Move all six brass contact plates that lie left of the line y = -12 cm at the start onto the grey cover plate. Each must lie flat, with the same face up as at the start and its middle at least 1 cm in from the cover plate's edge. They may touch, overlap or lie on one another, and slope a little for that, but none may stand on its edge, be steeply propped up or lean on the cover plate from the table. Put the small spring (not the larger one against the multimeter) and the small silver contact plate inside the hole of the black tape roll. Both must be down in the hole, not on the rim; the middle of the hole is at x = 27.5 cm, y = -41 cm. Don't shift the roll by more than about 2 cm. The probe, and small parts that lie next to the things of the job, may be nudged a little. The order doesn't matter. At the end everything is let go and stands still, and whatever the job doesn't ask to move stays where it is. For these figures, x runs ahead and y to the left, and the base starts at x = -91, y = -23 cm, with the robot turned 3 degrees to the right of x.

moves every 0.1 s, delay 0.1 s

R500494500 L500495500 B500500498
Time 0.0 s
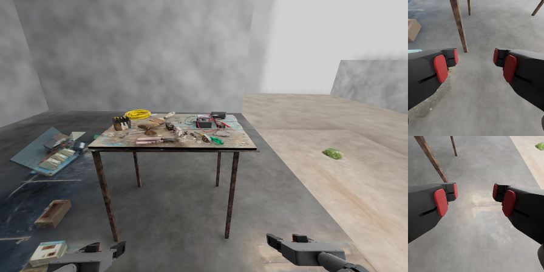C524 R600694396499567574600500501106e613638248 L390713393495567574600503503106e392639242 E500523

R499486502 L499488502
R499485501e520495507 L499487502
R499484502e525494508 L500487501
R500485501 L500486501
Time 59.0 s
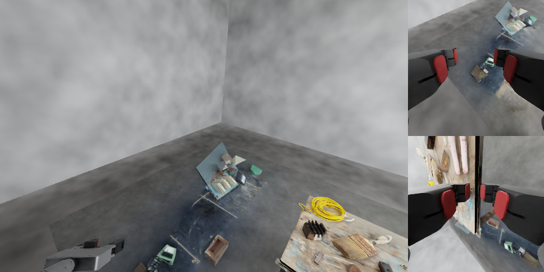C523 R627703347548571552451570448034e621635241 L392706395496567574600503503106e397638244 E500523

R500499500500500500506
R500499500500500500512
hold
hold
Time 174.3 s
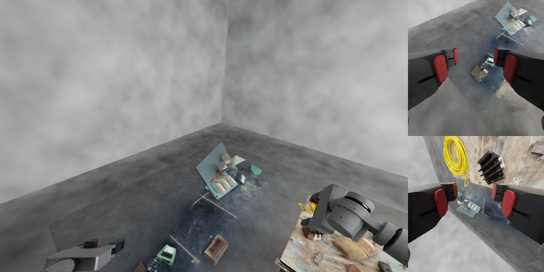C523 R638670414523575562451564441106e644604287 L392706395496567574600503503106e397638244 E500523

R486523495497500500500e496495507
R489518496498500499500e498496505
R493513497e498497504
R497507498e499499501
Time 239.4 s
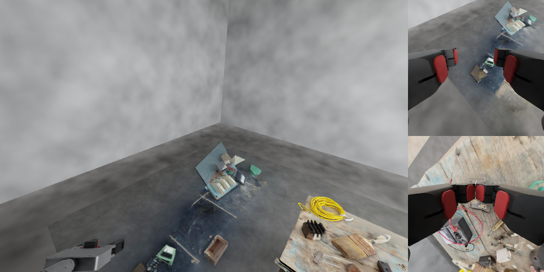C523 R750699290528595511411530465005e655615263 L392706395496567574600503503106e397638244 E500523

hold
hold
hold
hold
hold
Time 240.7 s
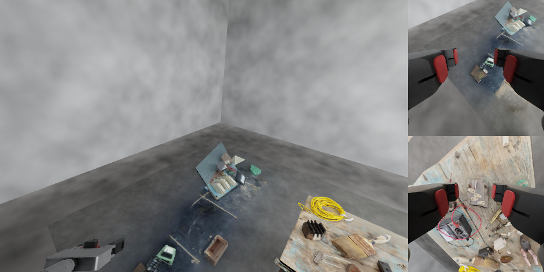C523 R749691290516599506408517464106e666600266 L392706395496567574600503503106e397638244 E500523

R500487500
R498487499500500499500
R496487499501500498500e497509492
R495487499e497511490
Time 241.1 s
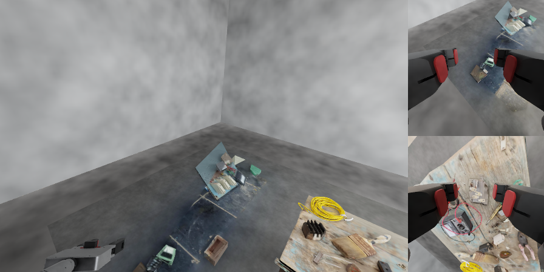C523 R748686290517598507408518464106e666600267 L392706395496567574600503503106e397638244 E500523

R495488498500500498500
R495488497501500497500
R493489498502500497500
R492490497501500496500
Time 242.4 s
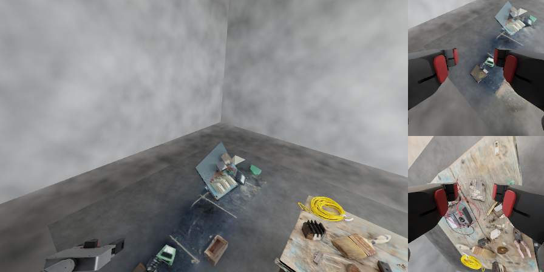C523 R744677288526596510411528465106e660609264 L392706395496567574600503503106e397638244 E500523

R514504503501501498500
R513504503501501498500
R513503503
R511503503500501498500
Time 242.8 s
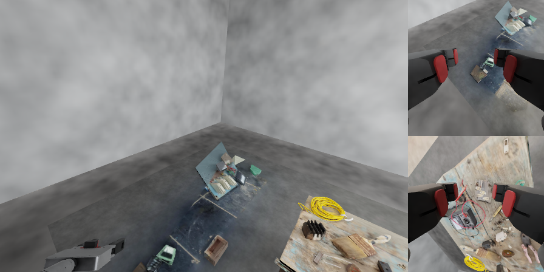C523 R750678289528595511411531466106e661609263 L392706395496567574600503503106e397638244 E500523

R511504502
R512504502501500498500
R513504503
R514504503501501498500
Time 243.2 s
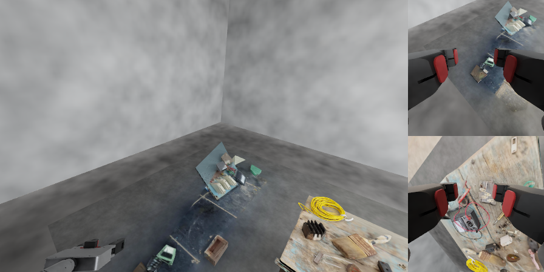C523 R755680290531594512412533467106e661608263 L392706395496567574600503503106e397638244 E500523

R513503503
R513503503500501498500
R511503502
R512503502501501498500
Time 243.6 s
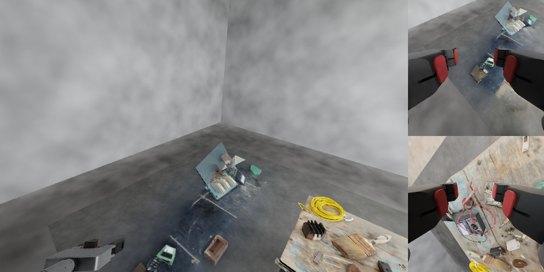C523 R761682292534593512412536468106e662607262 L392706395496567574600503503106e397638244 E500523

R513504503
R513504504501501498500
R513503503
R513504503501501498500
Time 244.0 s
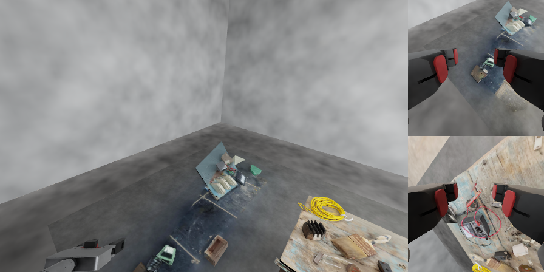C523 R766684293536592513413538470106e663607262 L392706395496567574600503503106e397638244 E500523

R512503502
R505507501
R500512500
R499514499
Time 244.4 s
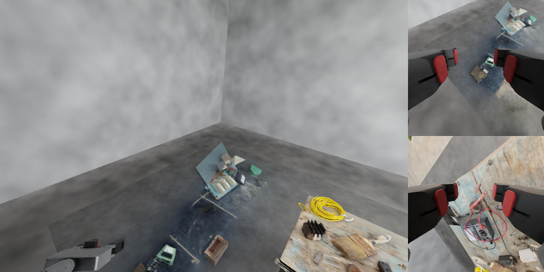C523 R770686294538591513413540471106e664606262 L392706395496567574600503503106e397638244 E500523

R498510500
R496505498
R493503497
R493502498
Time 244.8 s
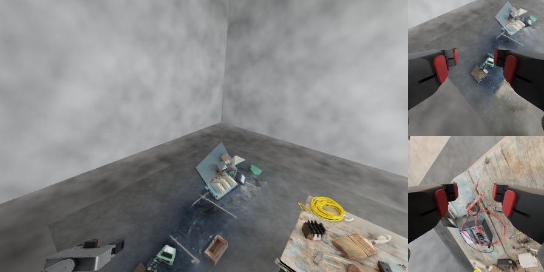C523 R768690293538592513413540471106e662609261 L392706395496567574600503503106e397638244 E500523

R493501498
R493500498
R494500498
R496495498
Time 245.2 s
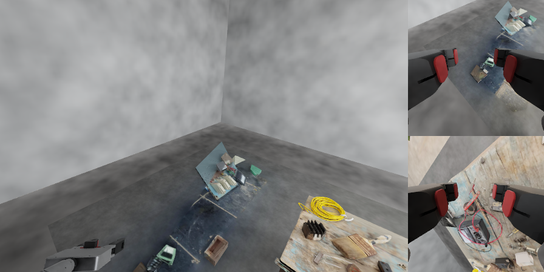C523 R765690292538592513413540471106e660611260 L392706395496567574600503503106e397638244 E500523

R497489499
R494489498
R491491497
R490491497
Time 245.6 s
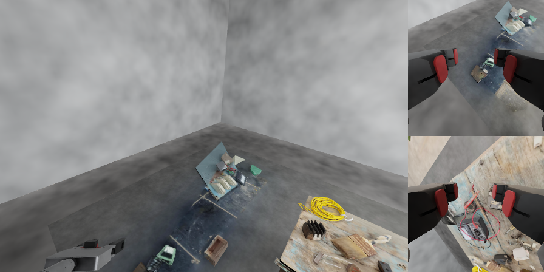C523 R763686291538592513413540471106e659612261 L392706395496567574600503503106e397638244 E500523

R489491497
R492494497
R493497498
R493497498
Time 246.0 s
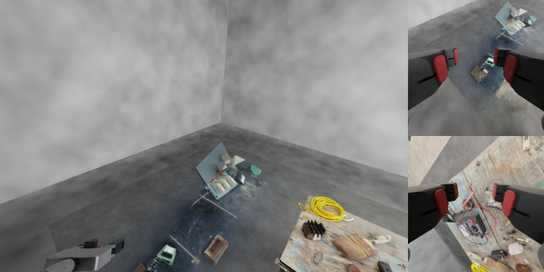C523 R759683290538592513413540471106e657614261 L392706395496567574600503503106e397638244 E500523

R494498498
R495498498
R495499498
R496499498
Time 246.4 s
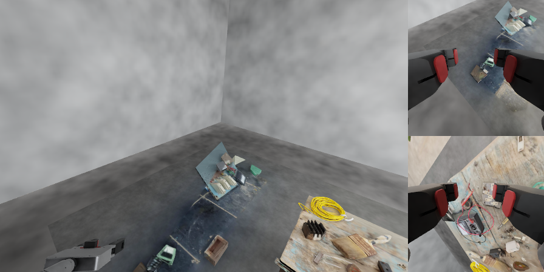C523 R757682289538592513413540471106e656615261 L392706395496567574600503503106e397638244 E500523

R496499499
R496498499
R496499499
R497499499
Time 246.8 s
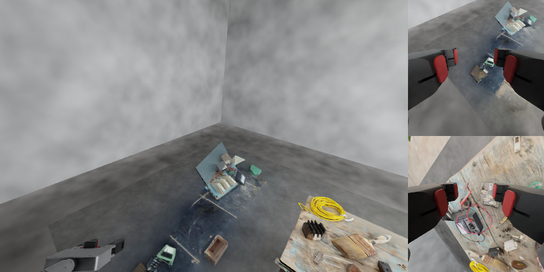C523 R755682289538592513413540471106e655616261 L392706395496567574600503503106e397638244 E500523

R497499499
R497498499
R496499499
R496499499
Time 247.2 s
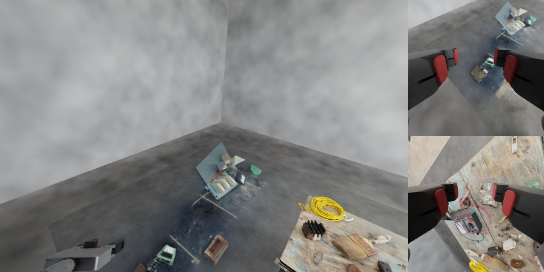C523 R754681288538592513413540471106e655617260 L392706395496567574600503503106e397638244 E500523

R497499498
R497499499
R497499499
hold
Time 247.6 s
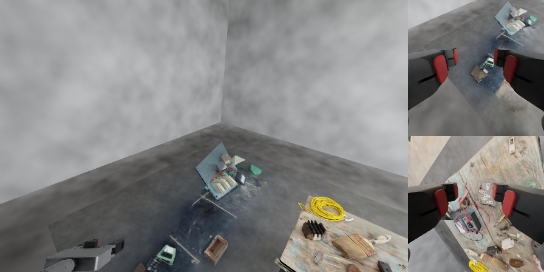C523 R753681288538592513413540471106e654617260 L392706395496567574600503503106e397638244 E500523

hold
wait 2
R503496505500498498500e499502498
R508487522501494494500e498503493
R509477546503488490500e499505486
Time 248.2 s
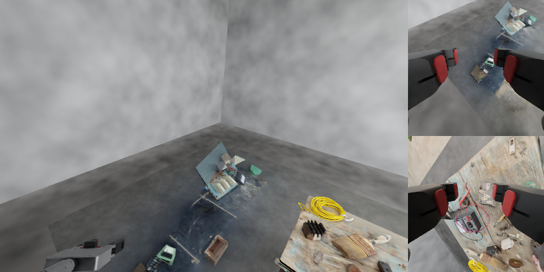C523 R753679289540591514415542469106e654618259 L392706395496567574600503503106e397638244 E500523

R499472571505481488500e498506480
R478475591506475489500e498506477
R447486603506470492500e498505475
R413500604505468497500e498505473
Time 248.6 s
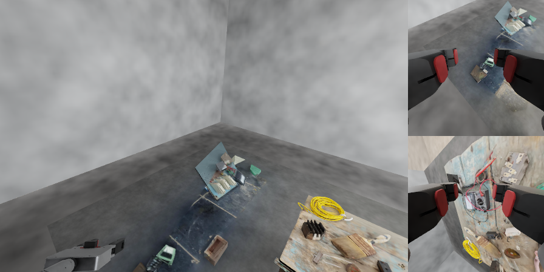C523 R748668323547581535436558450106e653620251 L392706395496567574600503503106e397638244 E500523

R384516592505468503500e497503474
R368527569504469507500e496503475
R369531544502474510500e496502479
R392526523500481510500e498501485
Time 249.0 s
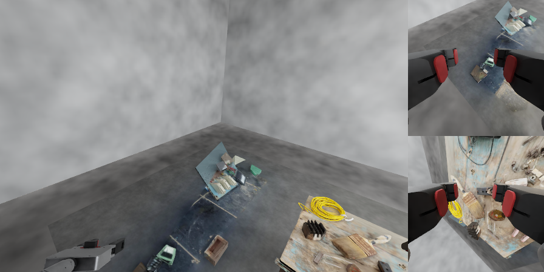C523 R699675358521580557461560430106e652622241 L392706395496567574600503503106e397638244 E500523

R433516509500489506500e499500491
R475506502500496502500e499500496
R496501500
hold
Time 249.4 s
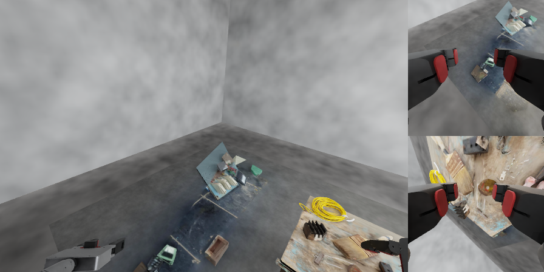C523 R674682362506581558467557425106e651622237 L392706395496567574600503503106e397638244 E500523

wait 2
R504504500
R508509500500501500500
R509510499
R510510499500502500500
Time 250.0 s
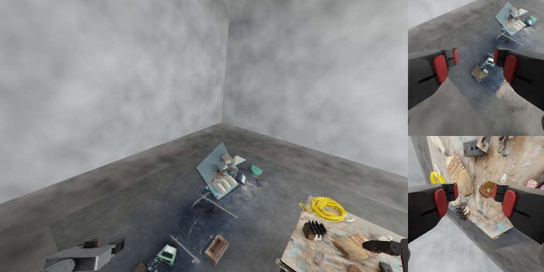C523 R677683362507581559467557425106e651622236 L392706395496567574600503503106e397638244 E500523

R510510499
R509510499
R506507500500501500500
R502505501
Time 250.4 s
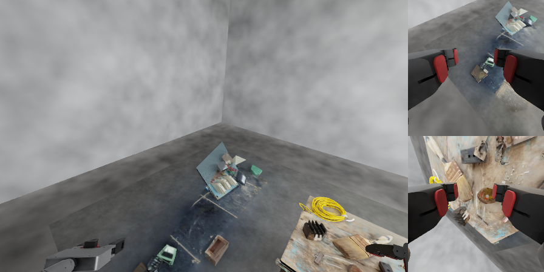C523 R681687362508581559465557426106e650623235 L392706395496567574600503503106e397638244 E500523

R500505500
R500506497
R499506495
R494504493500502500500
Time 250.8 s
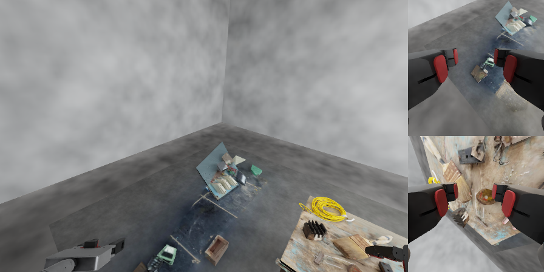C523 R681689361508580559464558426106e649624234 L392706395496567574600503503106e397638244 E500523

R489502492500505500500
R487501492500506500500
R487501493500505500500
R489501493499504500500
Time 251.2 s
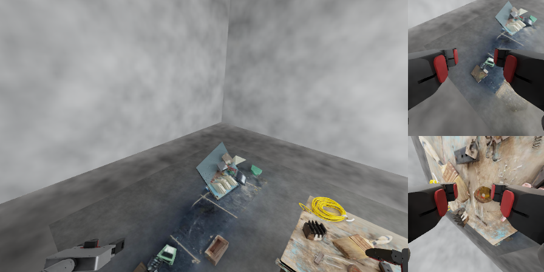C523 R677689358513580559460558430106e644627232 L392706395496567574600503503106e397638244 E500523

R489501499499505500500
R488501505500506500500
R488500508500506501500
R488500508500506501500
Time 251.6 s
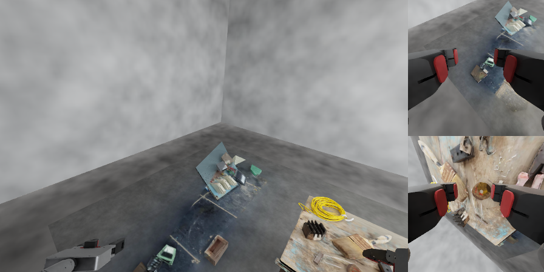C523 R673690359517580557455558432106e639629234 L392706395496567574600503503106e397638244 E500523

R489501508500506500500
R489501509500504500500
R489500509
R489500509
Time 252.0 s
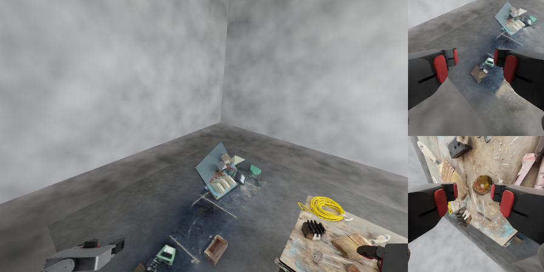C523 R668690363521580556450558436106e634632240 L392706395496567574600503503106e397638244 E500523

R489501509
R491501507
R491500508
R490500509
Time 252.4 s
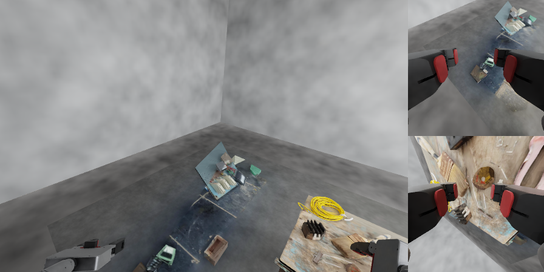C523 R664690366521580556450558436106e632632243 L392706395496567574600503503106e397638244 E500523

R489500509
R489500509
R490501509
R490501508500494500500
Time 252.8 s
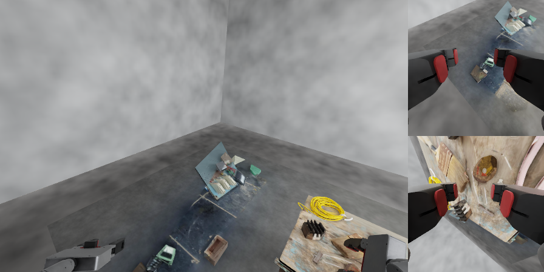C523 R660690370521580556450558436106e631633247 L392706395496567574600503503106e397638244 E500523

R489500507500489500500
R488500506500488500500
R488500506500488500500
R487501506500487501500
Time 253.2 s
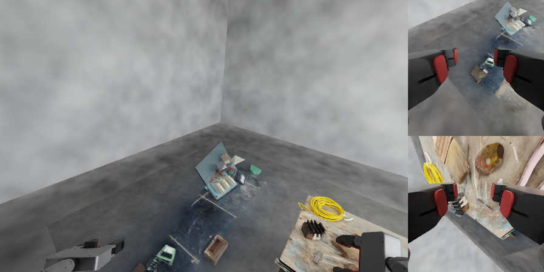C523 R655690373513580559461558429106e634631247 L392706395496567574600503503106e397638244 E500523

R487501505500486501500
R489500504500489501500
R489500504500489500500
R487500504500487500500
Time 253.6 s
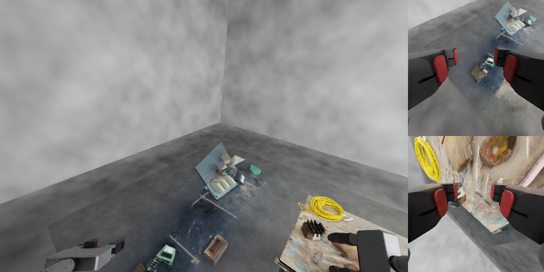C523 R649690376500580560477558422106e641628246 L392706395496567574600503503106e397638244 E500523

R490500502500491501500
R490500501499492501500
R487500500499488500500
R488500500500489500500
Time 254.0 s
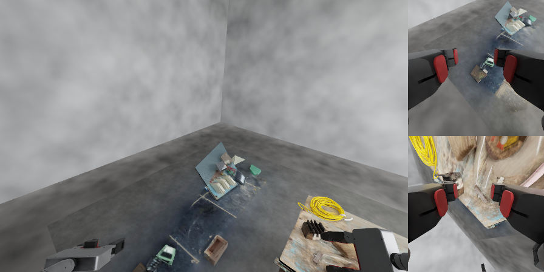C523 R645690377491580559488558419106e645626247 L392706395496567574600503503106e397638244 E500523

R489500499500490500500
R488500497500488500500
R487500496500488501500
R488500496500489501500
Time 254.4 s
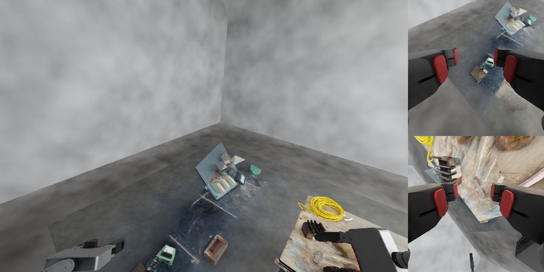C523 R640690376481580556503558419106e648623249 L392706395496567574600503503106e397638244 E500523

R489500495500489500500
R493497496500494500500
R498494499
R500493500
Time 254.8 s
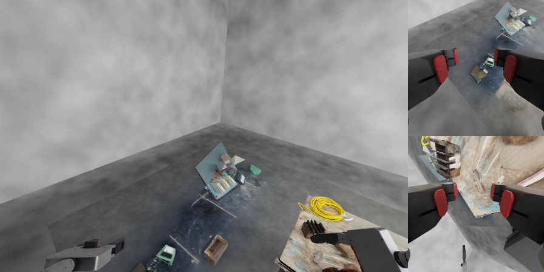C523 R636690374474581553512557419106e651621250 L392706395496567574600503503106e397638244 E500523

R501492500
R502495500500504500500
R503498500500509500500
R504500500500510500500
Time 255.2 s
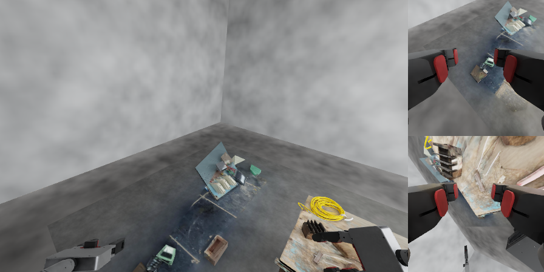C523 R637687374478581555506557418106e650621249 L392706395496567574600503503106e397638244 E500523

R504501500500510500500
R505500500500510500500
R504500499500510500500
R504500500500510500500
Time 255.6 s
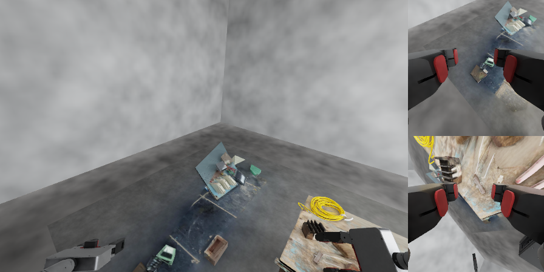C523 R639687374487580558494558419106e647624247 L392706395496567574600503503106e397638244 E500523

R504500500500509500500
R504500500500509500500
R504500500500510500500
R504500500500510500500
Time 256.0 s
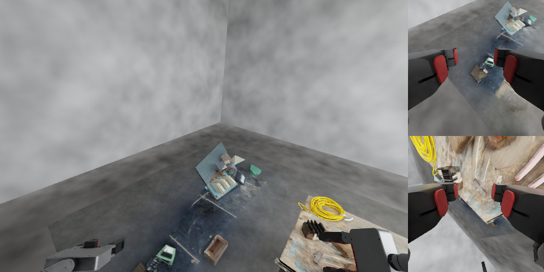C523 R641687374495580559482558420106e642627246 L392706395496567574600503503106e397638244 E500523

R504499499500510500500
R504499500500510500500
R504500500499510500500
R504500500499510500500
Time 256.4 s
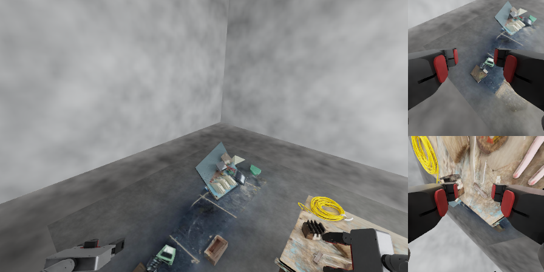C523 R643687374503581559471557423106e637630247 L392706395496567574600503503106e397638244 E500523

R504499500500510500500
R504499500500510499500
R504499500500510499500
R504499500500510500500
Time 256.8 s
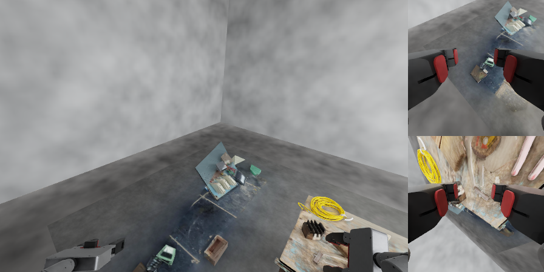C523 R645687374513581557459557429106e631632250 L392706395496567574600503503106e397638244 E500523

R504499500500510500500
R504499501501510500500
R504500500500509500500
R504499500500509500500
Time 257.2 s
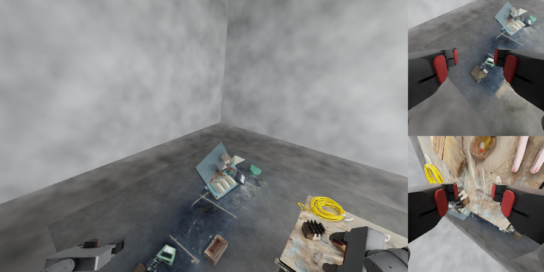C523 R646687374521581555449557436106e625633254 L392706395496567574600503503106e397638244 E500523

R503499501500510500500
R503499500500510500500
R504499500500510500500
R505499500500510500500
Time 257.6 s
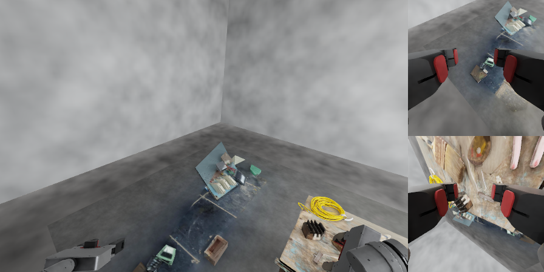C523 R648686374529581551439557445106e620633259 L392706395496567574600503503106e397638244 E500523

R504499500500510500500
R504499500500510500500
R503499501500510500500
R503499501500510500500
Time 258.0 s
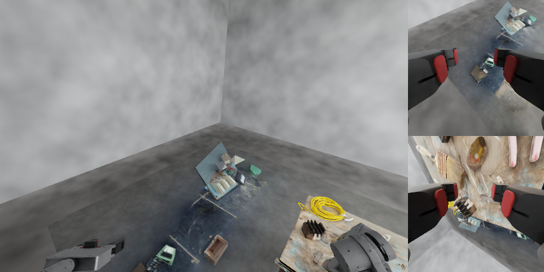C523 R650686374536581547433557453106e615633263 L392706395496567574600503503106e397638244 E500523

R503499500500509500500
R502499500500505500500
R502499501500506500500
R504499500500508500500
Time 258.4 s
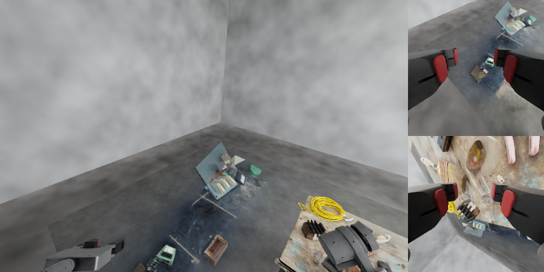C523 R651686374541581542427557461106e612632268 L392706395496567574600503503106e397638244 E500523

R502499500500506500500
R502499500500506499500
R503499500500508500500
R502499501500506500500
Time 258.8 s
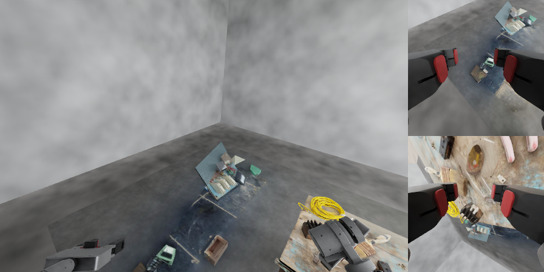C523 R652686374546581538424557469106e608630273 L392706395496567574600503503106e397638244 E500523

R502499501500506500500
R503500500500508500500
R502500500500506500500
R502499501500506500500
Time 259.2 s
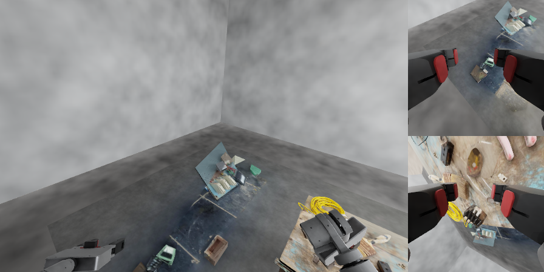C523 R653686374549581533421557477106e606627278 L392706395496567574600503503106e397638244 E500523

R503499500500508500500
R502499500500505500500
hold
hold
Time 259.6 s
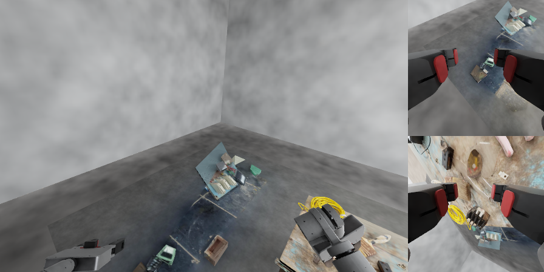C523 R654686374552581529420557484106e604625281 L392706395496567574600503503106e397638244 E500523

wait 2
R503501495500505500500
R507502490500509500500
R507502489500510500500
R505502491500508500500
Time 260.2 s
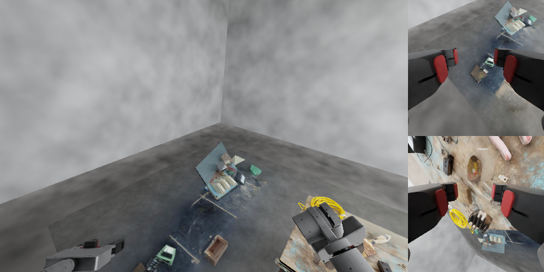C523 R656687370554581523418557492106e603624283 L392706395496567574600503503106e397638244 E500523

R505502491500508500500
R507503489500510500500
R505502492500507500500
R502502497e506499501
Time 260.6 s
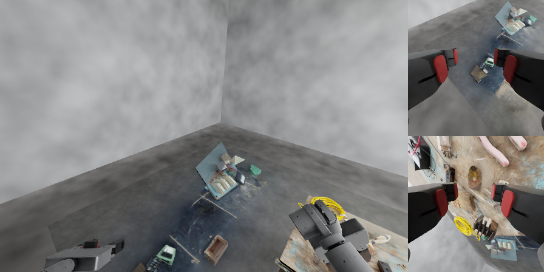C523 R658688367557581517418557501106e602623285 L392706395496567574600503503106e397638244 E500523

R501505500e508500499
R497507499
R494506499
R495503502500493500500
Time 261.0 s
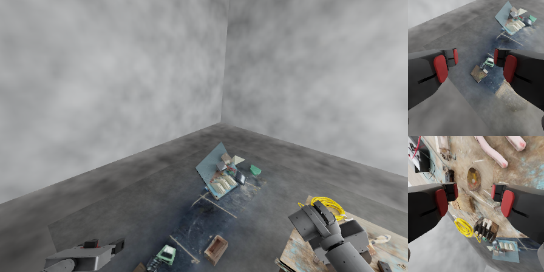C523 R658689366557581516418557502105e604623284 L392706395496567574600503503106e397638244 E500523

R495501505500485500500
R495502505500483500500
R496501504500483500500
R495501504500483500500
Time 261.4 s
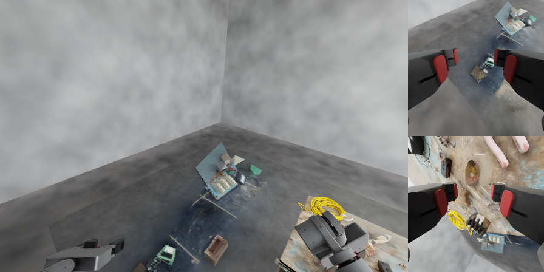C523 R656690369553580528420558485105e607628276 L392706395496567574600503503106e397638244 E500523

R494501504500483500500
R494502503500483500500
R494502503500483500500
R494501503500483500500e524503478
